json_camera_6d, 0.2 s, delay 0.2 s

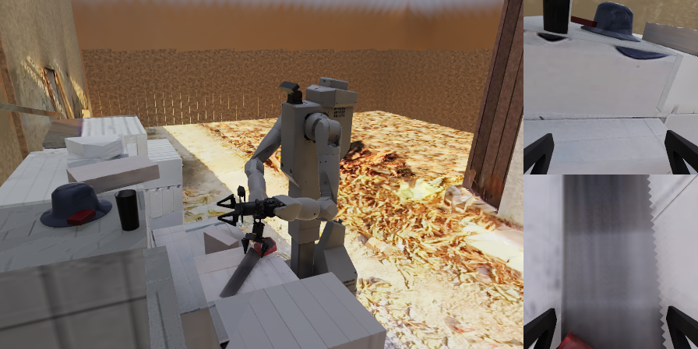R -41 404 1751, -18 98 -11, -92 -12 36, 89. L -171 149 1405, -99 6 -13, -14 -52 84, 89. Base. Camera 1193, 0 -94 -34
{"right": {"position": [-0.041, 0.404, 1.751], "rotation": [-0.342, -0.165, -0.925, -0.923, -0.124, 0.364], "gripper": 0.089}, "left": {"position": [-0.171, 0.149, 1.405], "rotation": [0.022, -0.855, -0.518, -0.144, -0.515, 0.845], "gripper": 0.089}, "base": [0.000, 0.000, 0.000]}

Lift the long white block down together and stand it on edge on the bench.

{"right": {"position": [-0.030, 0.335, 1.747], "rotation": [-0.338, -0.174, -0.925, -0.925, -0.118, 0.360], "gripper": 0.090}, "left": {"position": [-0.171, 0.149, 1.405], "rotation": [0.023, -0.855, -0.518, -0.142, -0.516, 0.845], "gripper": 0.089}, "base": [0.000, 0.000, 0.000]}
